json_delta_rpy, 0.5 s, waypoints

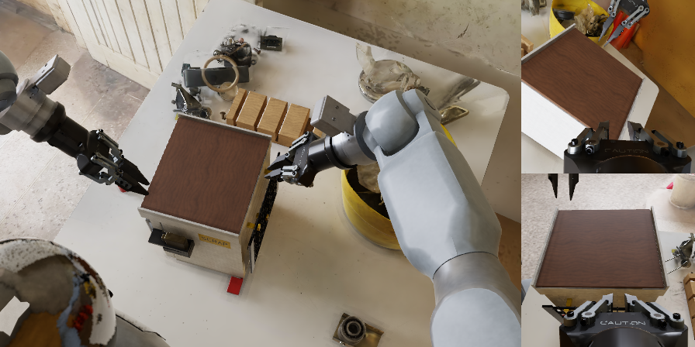R 449 -29 275, -13 60 -79, 98 21 0, 17. L 309 137 313, 10 -72 -69, -72 -53 45, 27. Camera 43 -229 1156, 40 22 -89, 47 -88 0

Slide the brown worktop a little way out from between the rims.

{"right": {"position": {"x": -0.3, "y": 0.1, "z": 0.0}, "rotation": {"roll": 0.1, "pitch": 0.1, "yaw": 0.1}, "grip": 0.18}, "left": {"position": {"x": 3.0, "y": 41.6, "z": -15.0}, "rotation": {"roll": -21.8, "pitch": 13.9, "yaw": 18.8}, "grip": 0.28}}
